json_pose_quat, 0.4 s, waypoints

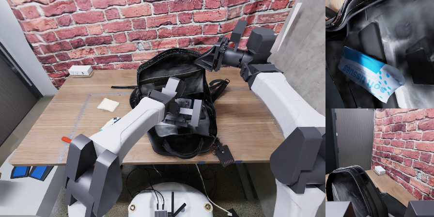R 577 -120 331, 51 86 0, 86 -51 8, 22. L 501 -22 126, 49 -38 -79, -78 22 -59, 56. Camera 51 24 632, 69 -1 -73, -3 -100 -2
{"right": {"position": [0.577, -0.120, 0.331], "rotation": [0.325, -0.599, -0.374, -0.629], "gripper": 0.022}, "left": {"position": [0.501, -0.022, 0.126], "rotation": [0.096, -0.539, 0.776, -0.313], "gripper": 0.056}}

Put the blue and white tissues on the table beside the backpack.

{"right": {"position": [0.574, -0.119, 0.334], "rotation": [0.327, -0.601, -0.373, -0.627], "gripper": 0.019}, "left": {"position": [0.503, -0.022, 0.107], "rotation": [0.087, -0.521, 0.795, -0.299]}}
